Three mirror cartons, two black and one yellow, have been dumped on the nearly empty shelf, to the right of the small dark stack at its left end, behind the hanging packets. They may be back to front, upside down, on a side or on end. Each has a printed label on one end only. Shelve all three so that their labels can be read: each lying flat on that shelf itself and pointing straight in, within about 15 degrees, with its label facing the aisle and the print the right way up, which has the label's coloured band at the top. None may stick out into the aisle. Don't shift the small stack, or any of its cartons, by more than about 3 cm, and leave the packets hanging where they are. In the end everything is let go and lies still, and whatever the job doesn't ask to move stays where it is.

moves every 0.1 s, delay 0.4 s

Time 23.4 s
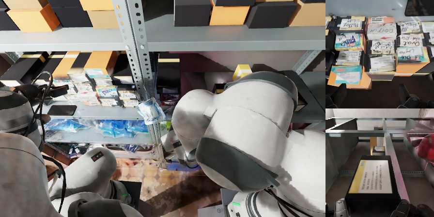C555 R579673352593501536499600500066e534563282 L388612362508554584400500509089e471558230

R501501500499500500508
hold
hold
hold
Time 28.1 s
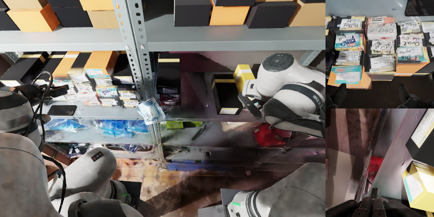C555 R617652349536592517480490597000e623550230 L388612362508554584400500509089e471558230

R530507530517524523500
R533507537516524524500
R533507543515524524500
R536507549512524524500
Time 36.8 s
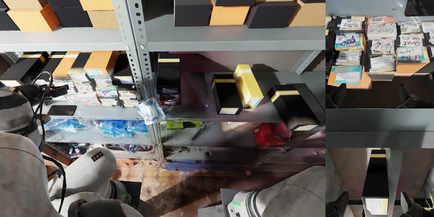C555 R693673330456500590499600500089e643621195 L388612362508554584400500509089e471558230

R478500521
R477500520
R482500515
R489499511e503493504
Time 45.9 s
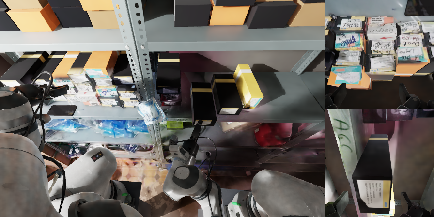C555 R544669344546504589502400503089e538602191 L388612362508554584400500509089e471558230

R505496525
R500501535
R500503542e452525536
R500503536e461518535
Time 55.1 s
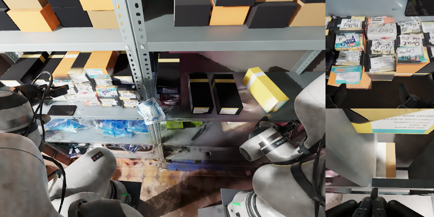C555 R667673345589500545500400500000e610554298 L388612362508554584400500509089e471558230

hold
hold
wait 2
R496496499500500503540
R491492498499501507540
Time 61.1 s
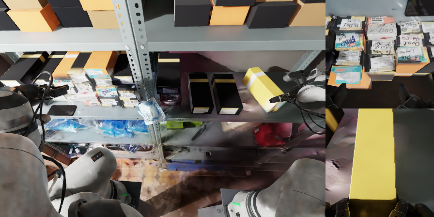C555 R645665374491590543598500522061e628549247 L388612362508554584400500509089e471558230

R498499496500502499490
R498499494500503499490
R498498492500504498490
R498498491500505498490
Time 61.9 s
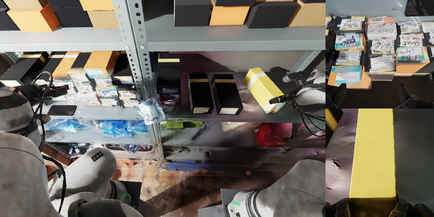C555 R643665371494590543599499516061e624547246 L388612362508554584400500509089e471558230

R495497488501507493490
R494496486501506492490
R493496486501506490490
R492496486500506490490
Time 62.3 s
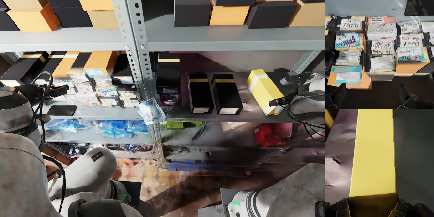C555 R642664366504590544599492508061e615543245 L388612362508554584400500509089e471558230

R491496488500505488490
R492496488500504487490
R492497487501504486490
R491497488500503485490
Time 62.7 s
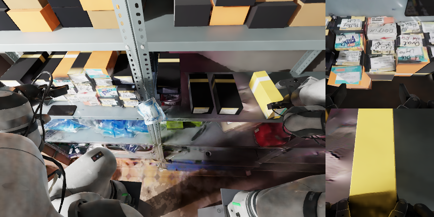C555 R638664361518588543598480500061e602539246 L388612362508554584400500509089e471558230

R490497487500502483490
R489497488500501482490
R489498489500501481490
R489499490500501480490
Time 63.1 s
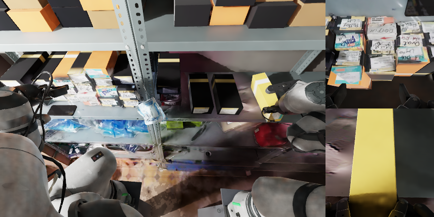C555 R634663355536584542593462496061e591538245 L388612362508554584400500509089e471558230

R487500492500501479490
R487501492500500479490
R488503493500500478490
R487504494500501477490
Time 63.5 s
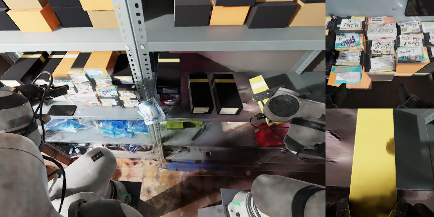C555 R630663350557572540579439497061e585538241 L388612362508554584400500509089e471558230

R487506496500501477490
R486506498500501478490
R489508500500500479490
R489509500500500479490
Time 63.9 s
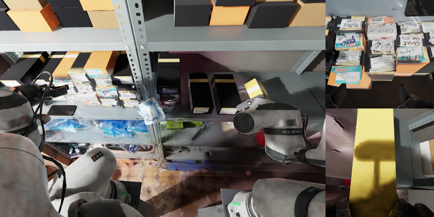C555 R625665346576552540557418498061e582538249 L388612362508554584400500509089e471558230

R491509500500500480490
R491509501500501481490
R493509502500501484490
R494508502500500487490
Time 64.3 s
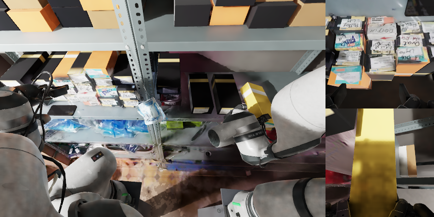C555 R620668345588526540529404499060e579541274 L388612362508554584400500509089e471558230

R497506502500500491490
R498505502500500495490
R498503502
R499502502
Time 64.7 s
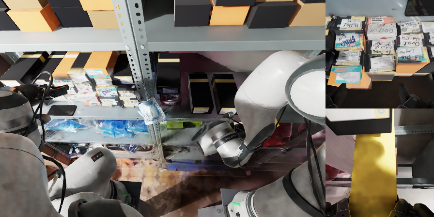C555 R618672344592504539505400500060e575551298 L388612362508554584400500509089e471558230

hold
hold
hold
hold
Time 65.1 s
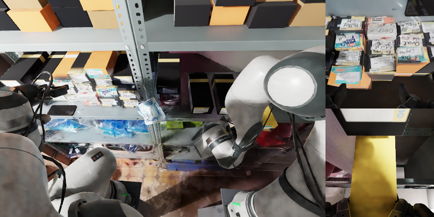C555 R617673345592500539500400499060e573556305 L388612362508554584400500509089e471558230

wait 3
R500500500500500500529
R500500500500500500529
R500500500500500500529
R500499500501500499521
R500498499501500499512
hold
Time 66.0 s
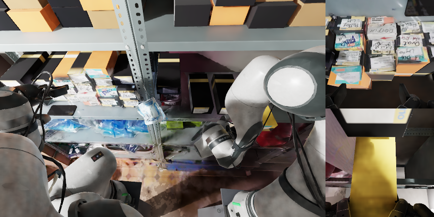C555 R617673345592501539501400500067e573556305 L388612362508554584400500509089e471558230

hold
hold
R499499490500502500500
R497499479500504500500
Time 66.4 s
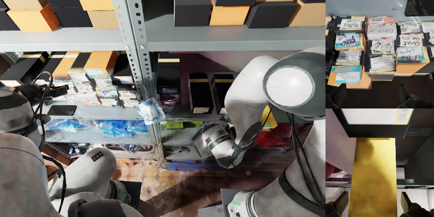C555 R617673345592500539500400500089e573556305 L388612362508554584400500509089e471558230

R496497467499507501500
R496495462499508502500
R510485475498506508500
R522476489497504513500
R529471502496503514500
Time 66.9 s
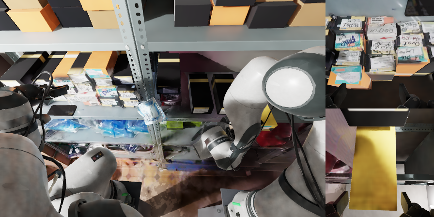C555 R617673337594500534500400500089e573554301 L388612362508554584400500509089e471558230

R524475508496501512500
R511491517497498506500
R505499525499497502500
R501504533500490500500
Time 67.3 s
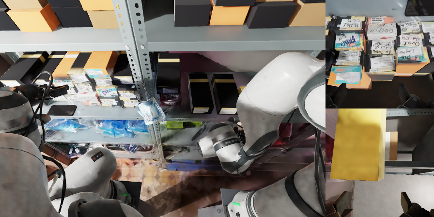C555 R623664331595515526515401503089e576544284 L388612362508554584400500509089e471558230

R501503540500485500500
R503501540500482500500
R502500539500482500500
R501501534500485500500
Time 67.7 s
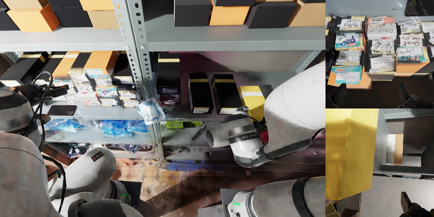C555 R626662341593520531519402506089e580539270 L388612362508554584400500509089e471558230

R502501527500488501500
R500501520500492501500
R500501515500494500500
R501500507500497500500
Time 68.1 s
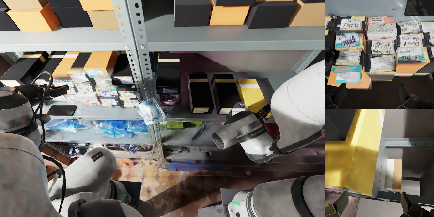C555 R626662356582520553517402511089e582539272 L388612362508554584400500509089e471558230

R500501503
hold
hold
hold
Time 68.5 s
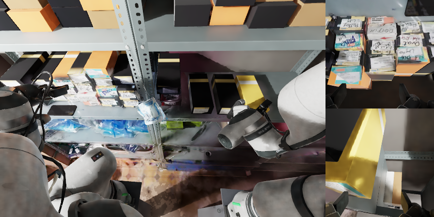C555 R626662362577520560517402512089e583539272 L388612362508554584400500509089e471558230

R498499494500503500500
R496498487500506500500
R489492477499510499500
R484488470500512499500
R480483469500511499500
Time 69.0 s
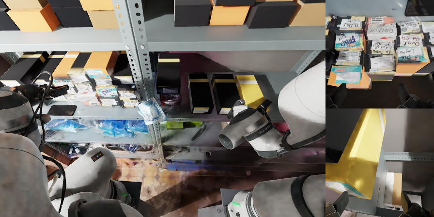C555 R626662362578521559517402512089e583539272 L388612362508554584400500509089e471558230

R479481472500509499500
R484484479499507500500
R488488484499506500500
R495495492500503500500
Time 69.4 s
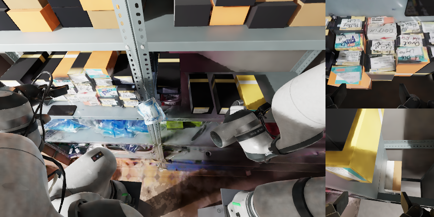C555 R621658351586521547518402509089e580538266 L388612362508554584400500509089e471558230

R498498497
hold
hold
hold
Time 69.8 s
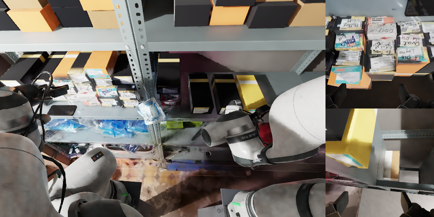C555 R615653345589521540520402508089e579538258 L388612362508554584400500509089e471558230

hold
hold
hold
hold
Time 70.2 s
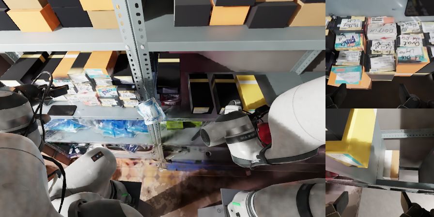C555 R615653345589521540520402508089e579538258 L388612362508554584400500509089e471558230

hold
hold
hold
hold
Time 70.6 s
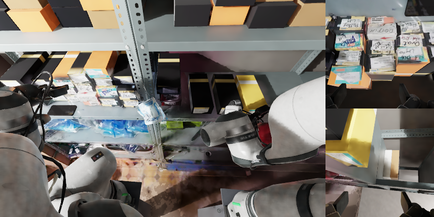C555 R615653345589521540519402508089e579538258 L388612362508554584400500509089e471558230

hold
hold
hold
hold
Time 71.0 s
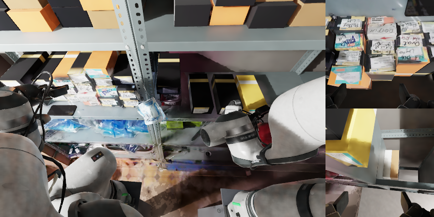C555 R615653345589521540519402508089e579538258 L388612362508554584400500509089e471558230

done
